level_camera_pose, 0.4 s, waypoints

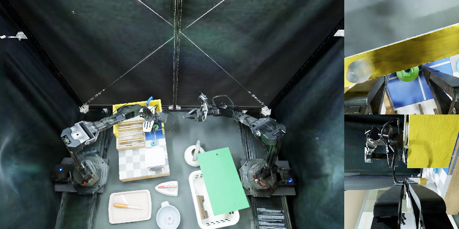R 74 1025 496, -99 -1 -15, -2 100 2, 0. L -95 1139 486, 34 94 -4, -11 0 -99, 49. Camera 1244, 0 90 44, 100 0 0
R519756374401499485498600502000 L476785371534594496489500401049

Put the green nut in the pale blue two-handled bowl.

R518757374401499485499600503000 L476785371534594496488500401000
